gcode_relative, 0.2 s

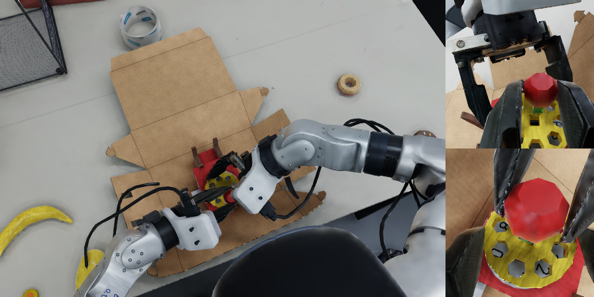R 243 -16 59, 2 73 -68, 78 42 47, 61. L 218 -16 98, 20 -95 -24, -87 -5 -50, 22. Camera 94 45 674, 34 -13 -93, -36 -93 0

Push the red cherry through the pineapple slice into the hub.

T1 G91 G1 X1.4 Y0.0 Z-2.0 A0.0 B-0.1 C-0.1 S20.8
T2 G91 G1 X2.7 Y0.1 Z-4.2 A0.0 B0.1 C0.0 S0.0
